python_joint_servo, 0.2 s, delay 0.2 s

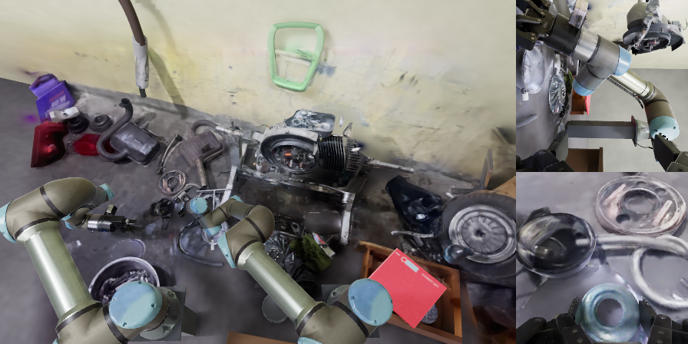R joints 130 19 31 -173 -86 -187, 576 371 39, 37 40 -84, 74 -67 0, 64. L joints 127 -7 68 -62 -138 -90, 383 519 261, -9 -100 0, 1 0 100, 88. Camera -114 -8 1547, 52 -1 -85, -1 -100 0
right.servo_j([2.263, 0.338, 0.534, -3.014, -1.493, -3.257])
right.gripper.move(0.064)
left.servo_j([2.215, -0.121, 1.180, -1.076, -2.405, -1.569])
left.gripper.move(0.088)

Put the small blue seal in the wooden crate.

right.servo_j([2.263, 0.157, 0.772, -3.074, -1.492, -3.257])
right.gripper.move(0.024)
